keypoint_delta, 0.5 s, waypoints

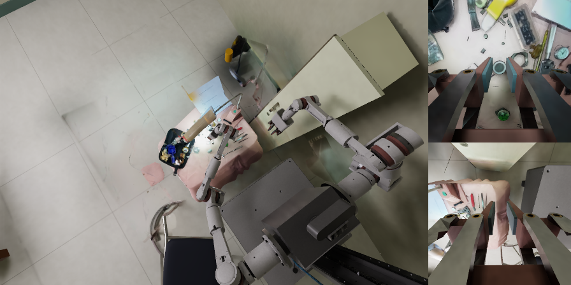R 311 1153 344, -8 100 -5, 58 1 -82, 19. L -14 1399 391, -19 97 15, 58 -1 81, 22. Camera 1436, 0 97 24, 100 0 0

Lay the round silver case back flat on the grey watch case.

R500500500497500504502500497 L563500512505501495504500511
